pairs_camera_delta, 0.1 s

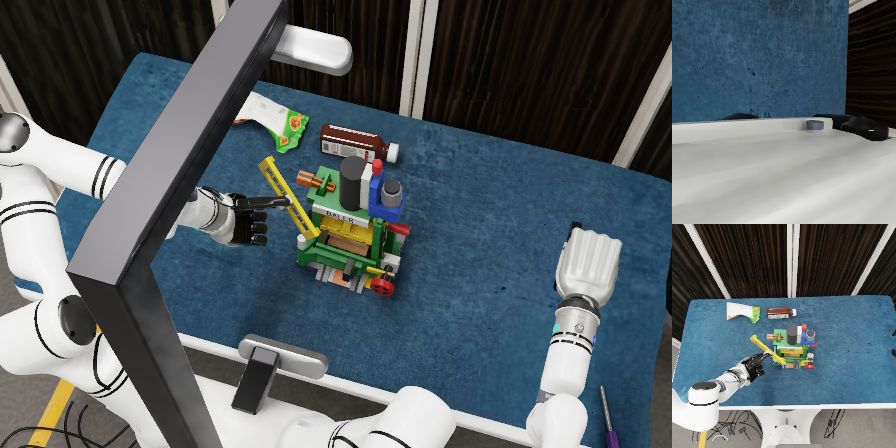R 363 53 1377, -15 -4 99, 27 -96 0, 47, tips -14 70 142, -26 132 141, -27 81 80, -45 84 77, -63 89 72. L -84 -34 1436, 92 -29 27, -25 8 96, 20, tips 11 81 138, 24 120 137, 30 85 81, 49 88 78, 67 93 74. Camera 1502, 0 -50 -87

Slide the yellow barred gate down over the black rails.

R: position x=+0 y=+0 z=+0 rotation rx=+0.0 ry=+0.1 rz=+0.0 grip=+7 thumb thumb_x=+0 thumb_y=+1 thumb_z=+0 index index_x=+0 index_y=+0 index_z=+0 middle middle_x=+0 middle_y=+0 middle_z=+0 little little_x=+0 little_y=+0 little_z=+0 | L: position x=+21 y=+15 z=-5 rotation rx=-4.7 ry=+0.3 rz=-8.3 grip=-20 thumb thumb_x=+0 thumb_y=+0 thumb_z=+0 ring ring_x=+0 ring_y=+0 ring_z=+0
